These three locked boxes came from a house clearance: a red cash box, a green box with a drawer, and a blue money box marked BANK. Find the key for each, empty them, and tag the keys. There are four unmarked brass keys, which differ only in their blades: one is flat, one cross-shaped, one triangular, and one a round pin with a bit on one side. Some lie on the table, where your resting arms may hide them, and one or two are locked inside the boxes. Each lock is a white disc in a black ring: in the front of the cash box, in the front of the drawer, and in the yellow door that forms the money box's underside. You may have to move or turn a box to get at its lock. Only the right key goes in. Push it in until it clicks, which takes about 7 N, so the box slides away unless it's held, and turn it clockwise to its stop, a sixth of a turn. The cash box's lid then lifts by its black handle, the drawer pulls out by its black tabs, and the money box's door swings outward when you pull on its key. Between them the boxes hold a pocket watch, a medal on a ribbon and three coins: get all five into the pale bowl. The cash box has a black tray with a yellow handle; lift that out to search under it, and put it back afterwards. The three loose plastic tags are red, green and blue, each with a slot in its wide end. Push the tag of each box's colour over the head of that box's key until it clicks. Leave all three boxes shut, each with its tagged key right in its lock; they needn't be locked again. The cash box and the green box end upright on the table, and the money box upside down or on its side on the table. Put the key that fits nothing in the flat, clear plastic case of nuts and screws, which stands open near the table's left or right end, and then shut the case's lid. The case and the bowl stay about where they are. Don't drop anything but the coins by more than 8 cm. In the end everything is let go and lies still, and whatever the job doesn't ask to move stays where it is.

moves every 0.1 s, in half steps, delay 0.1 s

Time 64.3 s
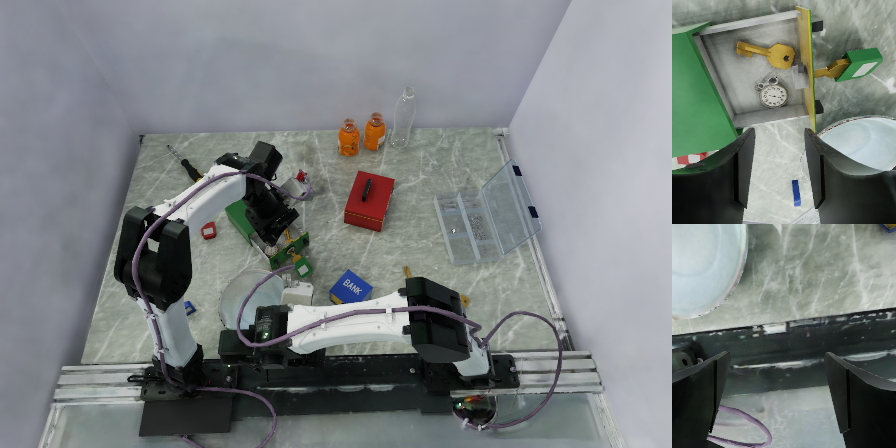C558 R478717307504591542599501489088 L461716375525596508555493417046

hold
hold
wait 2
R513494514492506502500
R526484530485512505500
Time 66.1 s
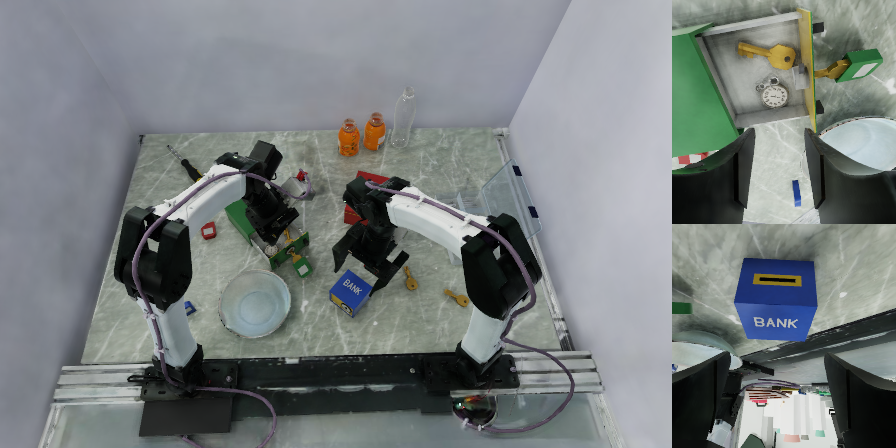C558 R513716345483596479579501439088 L461716375525596509555493417046

R496522506478502515500
R489514501484502512500
R487510497489502510500
R487510497490502507500
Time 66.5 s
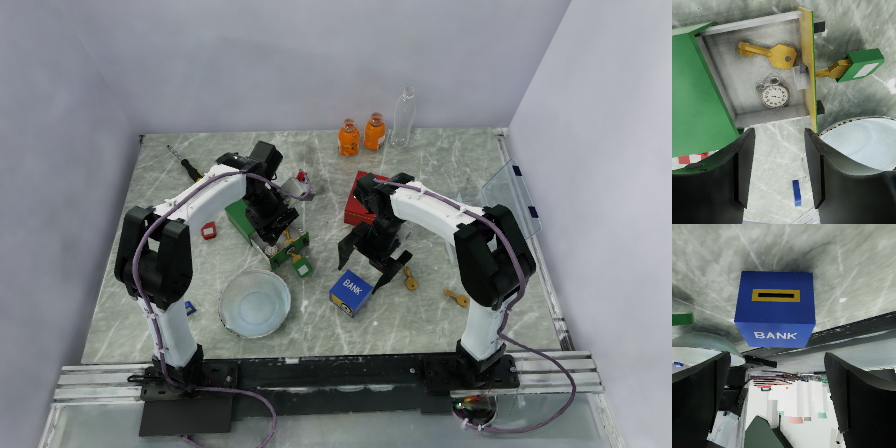C558 R514717346479595475579501439088 L461716375525596509555493417046

R490512498489502505500
R490510498489502505500
R491510500491502504500
R493506504495502504500
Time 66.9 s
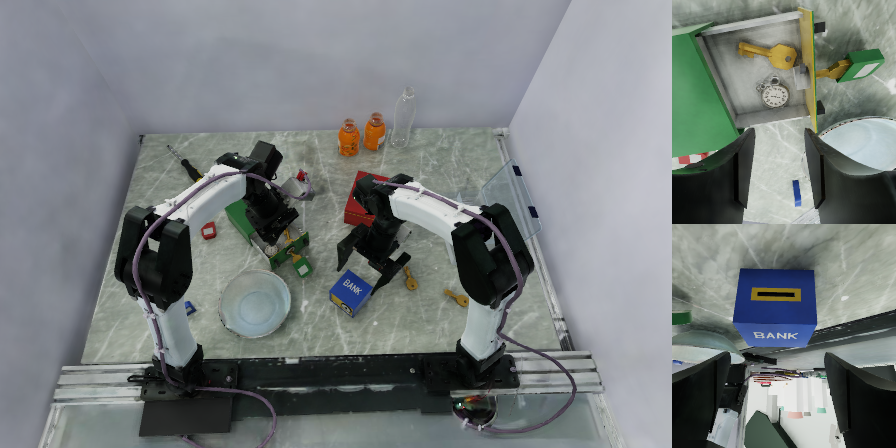C558 R513718346478593471579500438088 L461716375525596509555493417046

R495500504
R497498504
hold
hold
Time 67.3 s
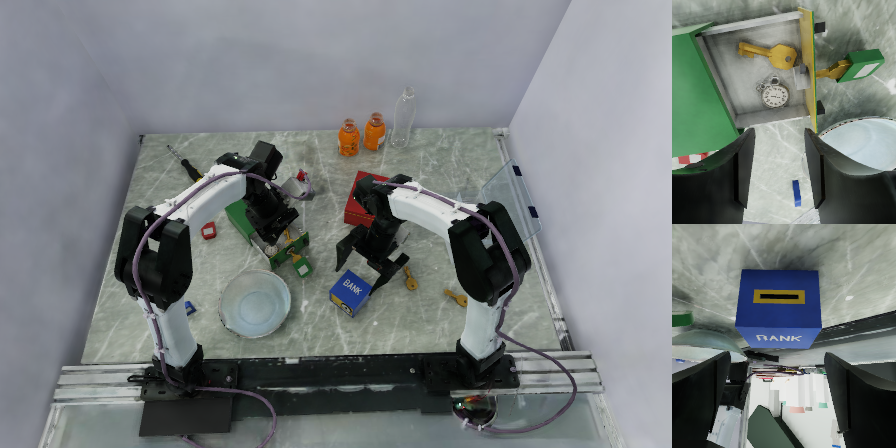C558 R512719346476593471578501438088 L461716375525596509555493417046

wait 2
R502520499 L500520500502498499500
R502540499 L501540502505496496500
R502562499499502498500 L498566501506492495500
R501572497 L496588495505492493500
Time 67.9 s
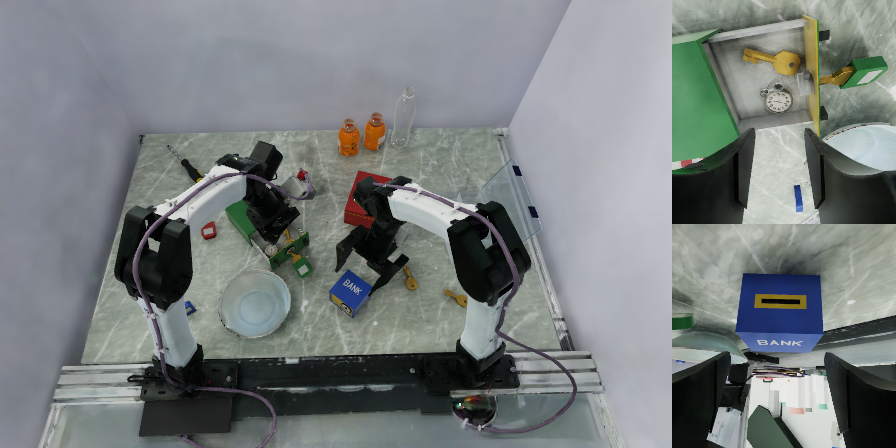C558 R512722346476593471578501438088 L462720376526596511556494417046

R500566500 L497582499507492492500
R497552504 L499570507511492490500
R496530506 L501554511509494491500
R496516506 L499548507505494493500
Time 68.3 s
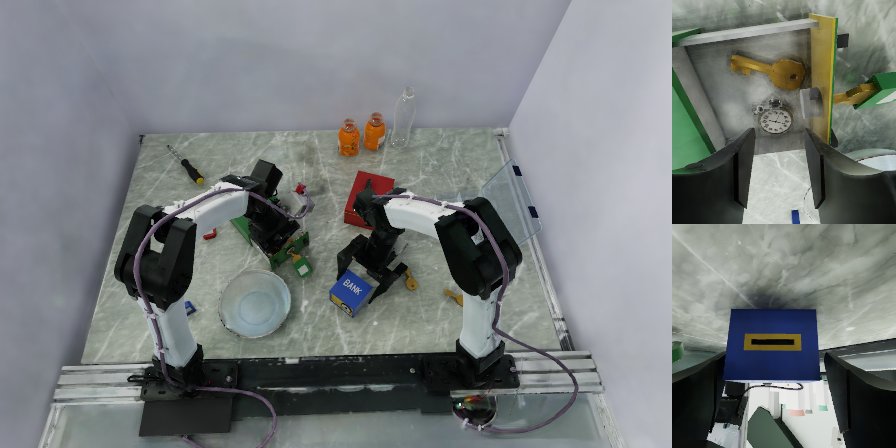C558 R512730346476592470578500438088 L461730375528595515558496419046

R499510503 L499534503502496495500
R501508497 L498524496
R503508496 L496516493
R504508494 L496514493
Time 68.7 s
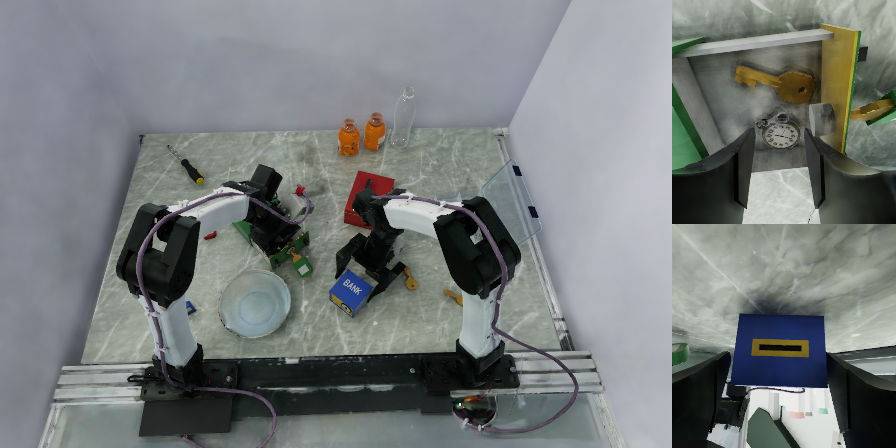C558 R512730346475593472578502438088 L462732377528594517559497419046

R505508496 L496514493
R503506496 L496514493
L496514493
L498510492
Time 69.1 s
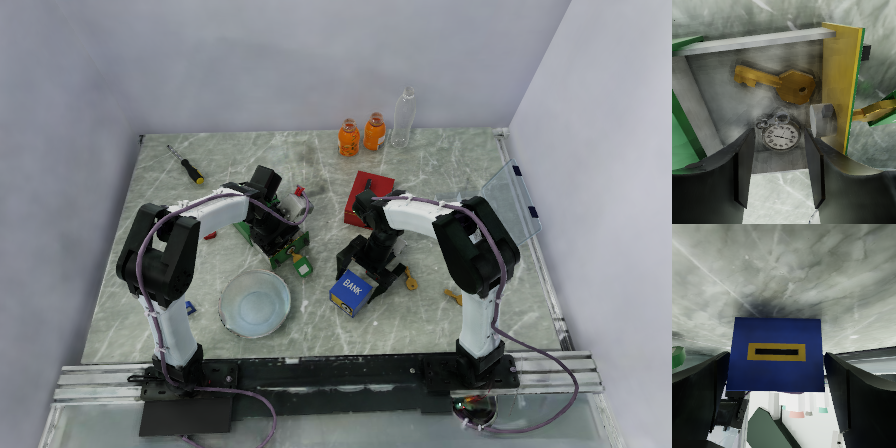C558 R512731346476593471578501438088 L462734376529594517560496420046

L497506495
L498504496
L498504496
L498504496
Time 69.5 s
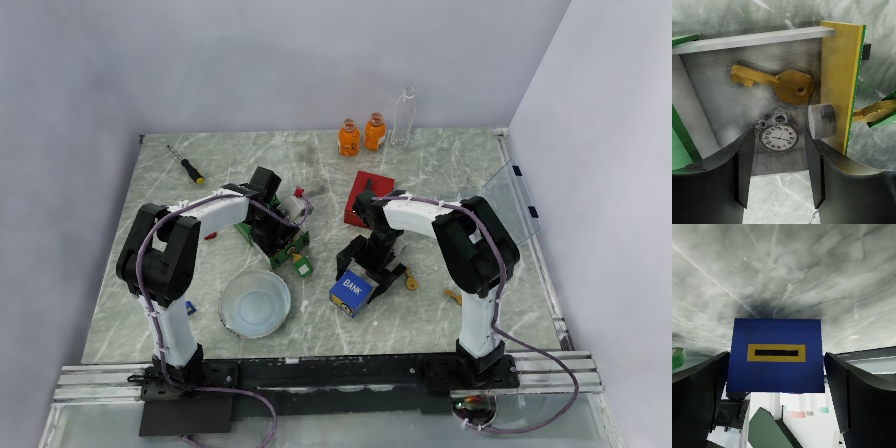C558 R512731346476593471578500437088 L462734376529594517560496420046

L498504496
L498504496
L498504496
L498502496
L498504496
L498504496
L498504496
R500500500500500500460 L498504496500500500460
R500498500500500500460 L498504496500500500460
R500498500500500500460 L499502494498502501463
R502498499500500500460 L499502494498502501463
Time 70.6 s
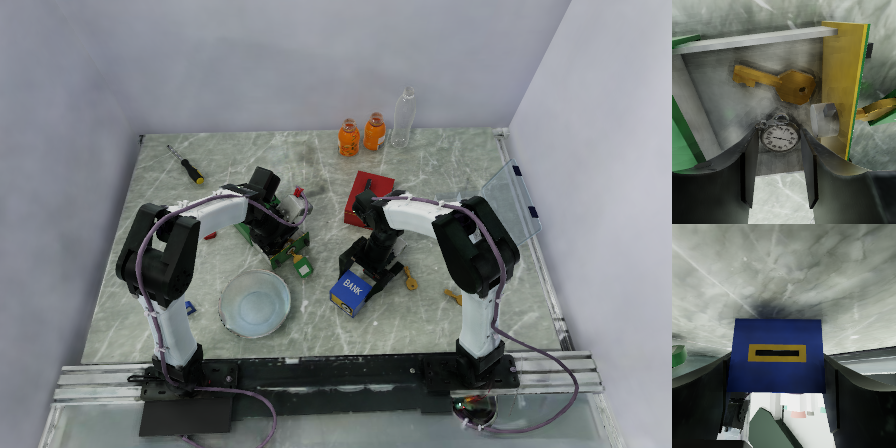C558 R512731346476593471578500437074 L461734376530594517560496420038

R502500499500500500460 L499502494498502501463
R502500499500500500460 L499502494
L499502494
L497502495
L499502494
L499502494
L499502494
L499502494
L499502494
L499502494
L499502494
L497502495
L497502495
L499502494
L499502494
R500492500 L499494494
R500484500 L497484495
R500460500 L499466494
R501438497 L499448494
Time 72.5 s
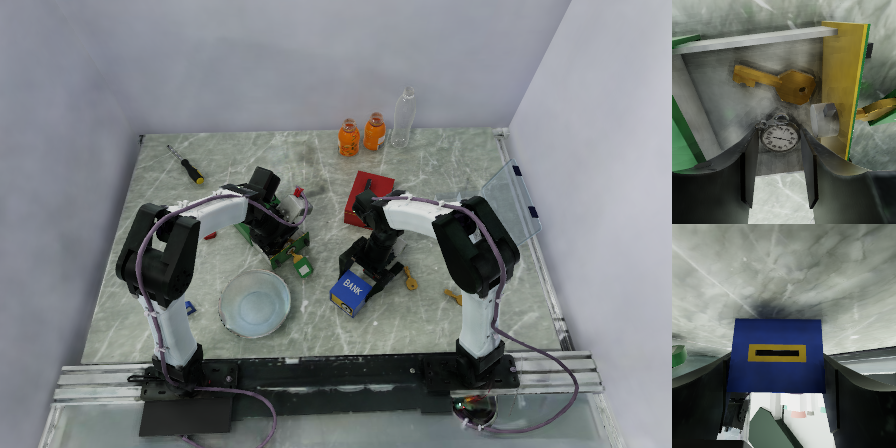C558 R512731346476593470578500437074 L461734376530594517560496420038

R501420497507498496490 L499422494
R493404504519496497490 L501398497
R487406504539490492490 L502384504
R484418499555484484490 L502382504506500499490
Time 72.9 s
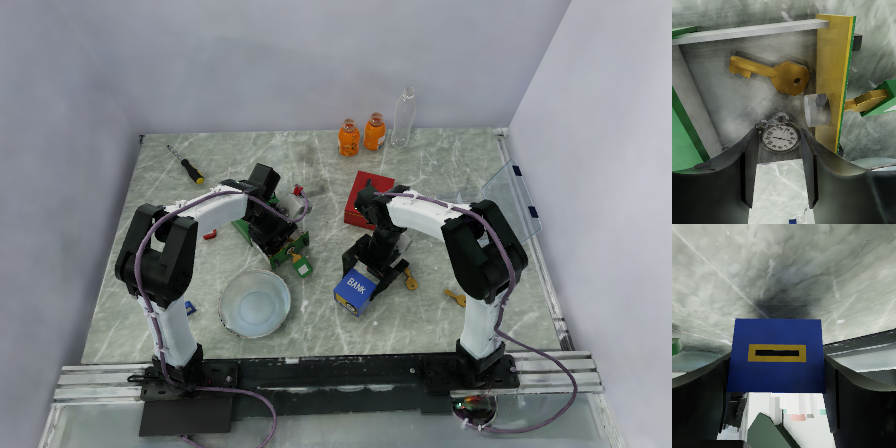C558 R515724345481595475578500438074 L461728376529595514560494420038

R485434492569480477490 L502398499
R489446492580478472490 L500416496
R496462497587482468490 L499436494
R502474504591484467490 L501446497
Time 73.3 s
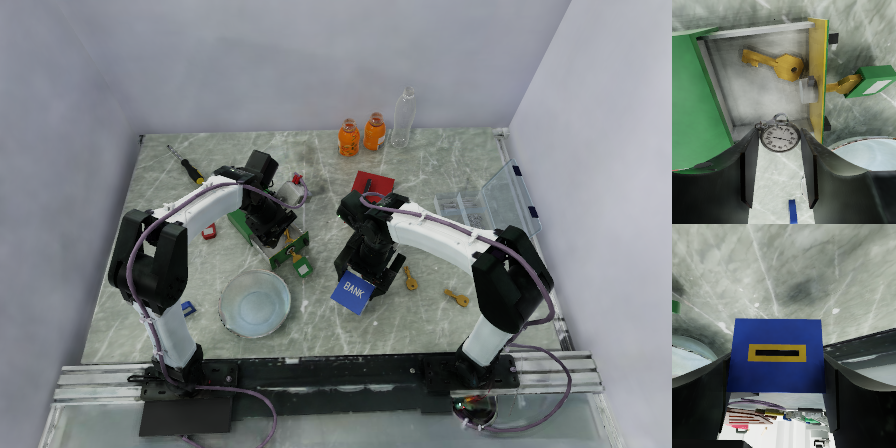C558 R513716339495600505588507453074 L461721376529595514560494420038

R498480514595484467490 L498442479504488498490
R496480524599486469490 L498434459505474496490
R492482529604486471490 L493432419504448494490
R490480529606484475490 L486440382499428494490
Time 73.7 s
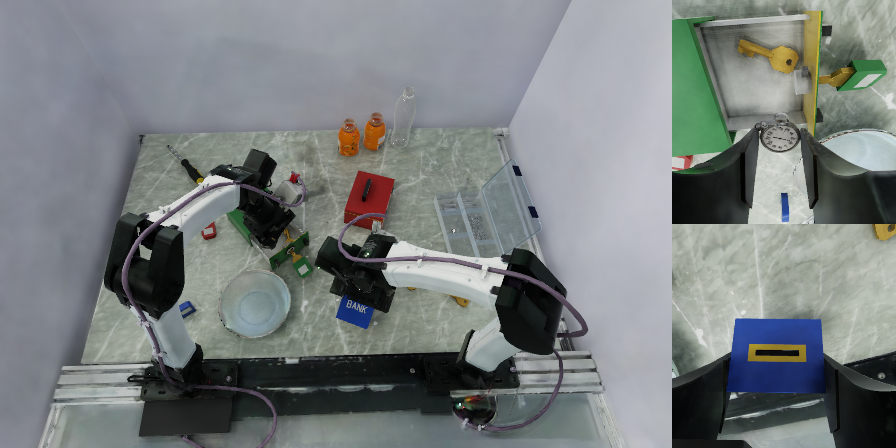C558 R515718335510590543595504470074 L460717371529594516567492426038

R488480530606484479490 L481468367496412493490
R486482531602484481490 L479488372498404492490
R485492532590488484490 L477514395500404491490
R483496529581490489490 L478526419504410489490
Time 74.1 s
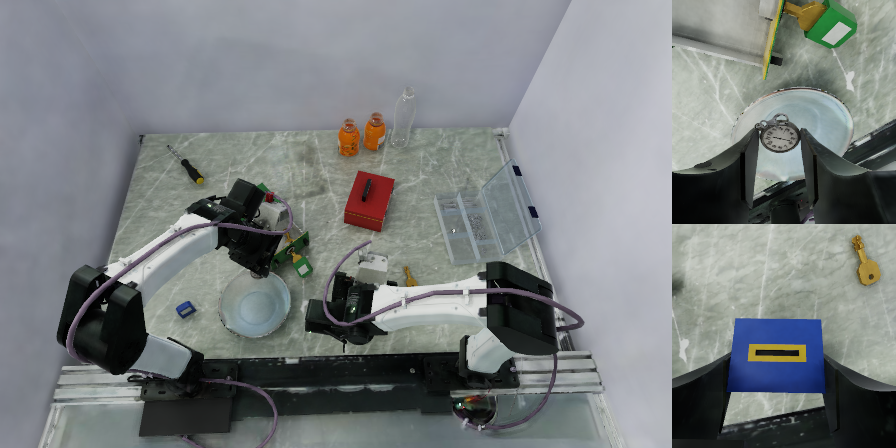C558 R516720334513567573598499483074 L457715350525594521587488453038

R482502527564494498490 L487538455506428490490
R481508525548494503490 L492548479509444491490
R479508521535496507490 L500554504511462495490
R478512515524496508490 L504556518513476496490
